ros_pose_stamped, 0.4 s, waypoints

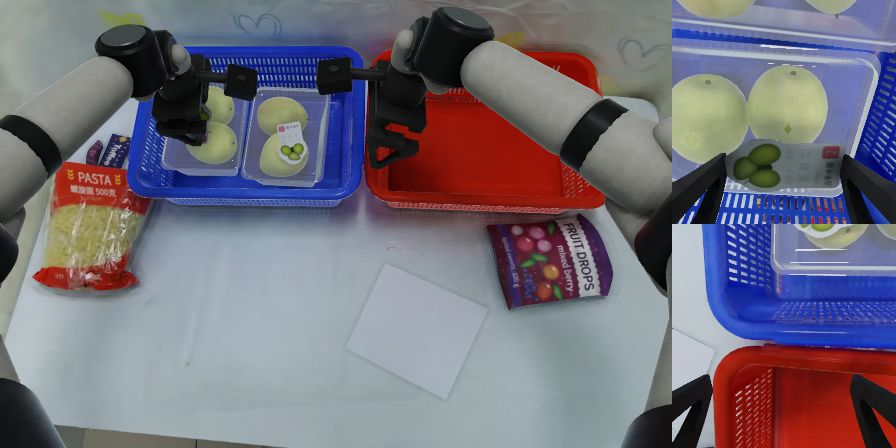R 489 -22 158, -17 30 -94, 98 1 -18, 88. L 540 256 115, 0 0 -100, -100 -6 0, 71. Camera 88 -14 826, 37 6 -93, 5 -100 -5
right_pose: {position: {x: 0.4895, y: -0.0216, z: 0.1580}, orientation: {x: -0.701, y: -0.691, z: -0.046, w: 0.171}}
right_gripper: {position: 0.0881}
left_pose: {position: {x: 0.5401, y: 0.2559, z: 0.1146}, orientation: {x: -0.728, y: 0.686, z: -0.001, w: 0.002}}
left_gripper: {position: 0.0715}

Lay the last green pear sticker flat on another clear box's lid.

right_pose: {position: {x: 0.4902, y: -0.0226, z: 0.1610}, orientation: {x: -0.703, y: -0.688, z: -0.046, w: 0.172}}
right_gripper: {position: 0.0900}
left_pose: {position: {x: 0.5480, y: 0.2549, z: 0.1096}, orientation: {x: -0.726, y: 0.687, z: 0.001, w: -0.003}}
left_gripper: {position: 0.0692}
